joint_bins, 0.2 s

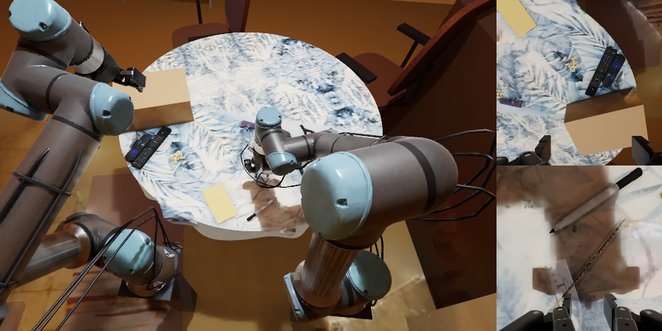R joints 110 -79 126 -136 -90 9, 374 -27 42, -1 0 -100, -19 98 0, 39. L joints 73 -125 111 -103 -82 -16, 376 366 425, 47 0 -88, -2 100 -1, 87. Camera -177 4 952, 54 2 -84, 8 -100 3

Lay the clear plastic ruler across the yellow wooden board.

126 133 124 126 128 104 113 128 128 128 128 128 128 254
